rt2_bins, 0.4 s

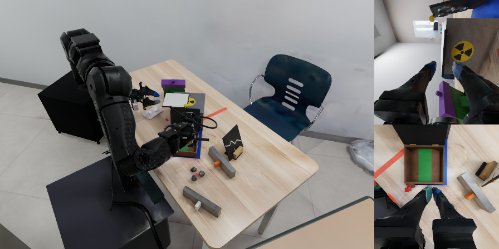R 243 -172 122, 37 45 -81, 77 -64 0, 0. L 282 149 124, 68 -73 1, 0 0 -100, 32. Camera -124 -718 825, 41 61 -68, 83 -56 0

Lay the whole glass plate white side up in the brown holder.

0 128 128 128 128 128 128 255 144 114 128 128 128 128 172
